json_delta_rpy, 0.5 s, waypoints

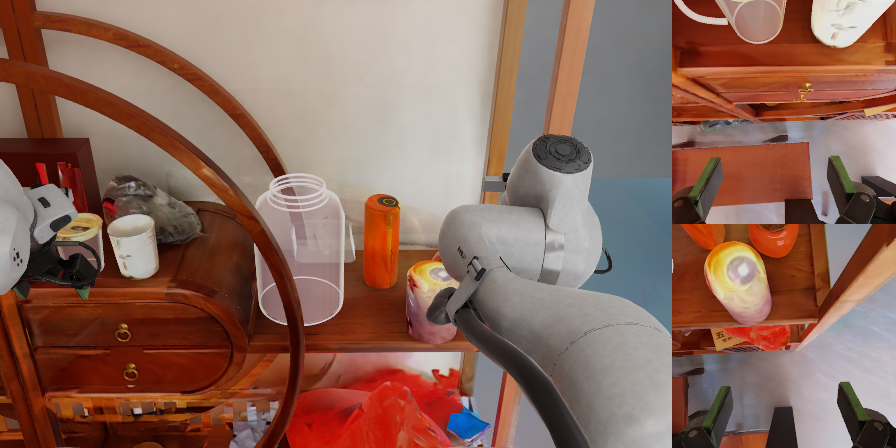R 353 -352 215, 51 0 -86, 0 -100 0, 86. L 345 355 201, 48 2 -88, 0 -100 -2, 85. Camera -520 -84 802, 88 -1 -48, -1 -100 0

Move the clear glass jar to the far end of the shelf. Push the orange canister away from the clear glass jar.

{"right": {"position": {"x": 39.1, "y": 24.6, "z": 3.3}, "rotation": {"roll": 0.2, "pitch": -2.2, "yaw": 8.3}}, "left": {"position": {"x": 7.7, "y": -52.8, "z": 28.2}, "rotation": {"roll": 0.6, "pitch": -2.0, "yaw": 2.2}}}
